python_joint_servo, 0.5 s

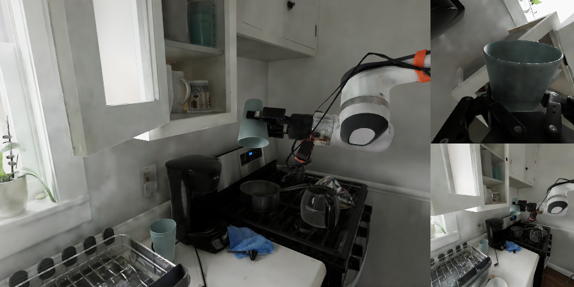R joints -5 -40 8 -146 132 144 -95, 531 93 497, 88 46 10, -44 71 55, 72. Camera 90 624 584, 73 -65 -22, -67 -74 -2
arm.servo_j([-0.095, -0.696, 0.140, -2.549, 2.304, 2.509, -1.661])
arm.gripper.move(0.072)

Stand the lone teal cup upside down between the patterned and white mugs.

arm.servo_j([-0.281, -0.557, 0.348, -2.253, 2.380, 2.556, -2.165])
arm.gripper.move(0.033)
